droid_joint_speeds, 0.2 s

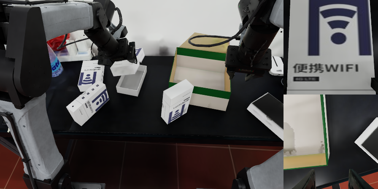R joints -1 90 78 -68 7 13, 315 -254 152, 18 -13 -97, -25 -97 8, 40. L joints -11 110 87 -46 15 -8, 426 105 102, 28 -32 -90, -13 -95 30, 86. Camera -83 -2 555, 62 6 -78, 5 -100 -3

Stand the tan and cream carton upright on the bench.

[0.00, 0.00, -0.03, 0.04, 0.00, 0.01, 0.60, -0.11, -0.18, -0.22, 0.12, -0.05, -0.12, 0.54]
